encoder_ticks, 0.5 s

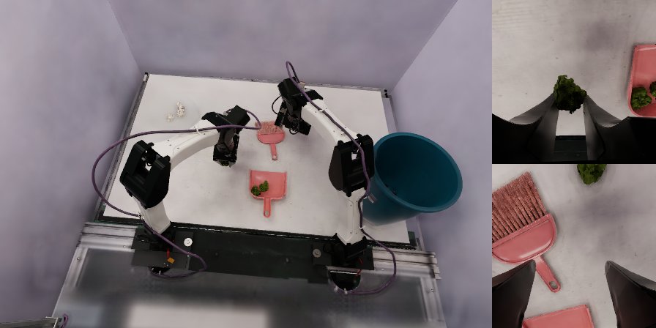R joints 27 124 109 -55 19 40, 444 -122 99, 44 -15 -89, -29 -96 1, 74. L joints -36 101 78 -56 -7 -32, 280 117 93, 24 0 -97, -4 -100 -1, 24. Camera -161 19 947, 46 3 -89, 8 -100 1
2357,3458,3289,1421,2268,2504,74,1644,3192,2933,1416,1967,1689,24

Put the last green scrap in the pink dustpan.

2310,3582,3457,1363,2335,2604,75,1553,3346,3120,1350,1954,1510,22
